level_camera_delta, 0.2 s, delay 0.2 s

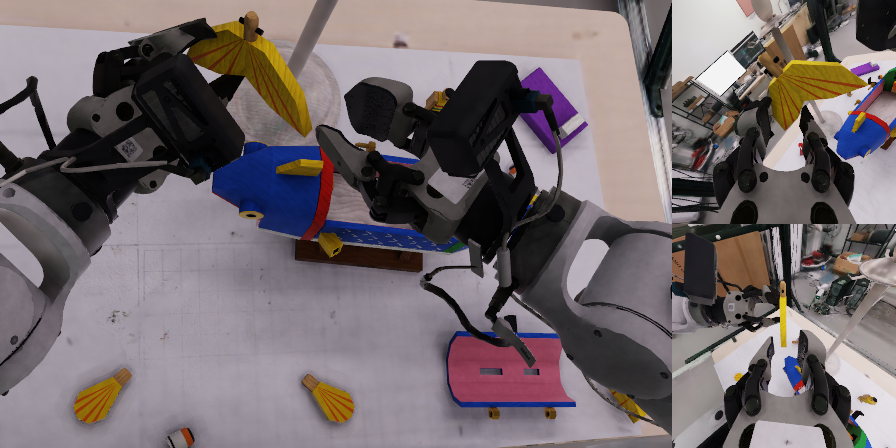R 145 506 233, -79 23 56, 59 5 81, 34. L 52 539 285, 59 6 81, 67 52 -53, 36. Camera 852, 26 92 28, 96 -27 0

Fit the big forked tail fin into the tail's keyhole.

R493500502502500501499 L499499502501499498464
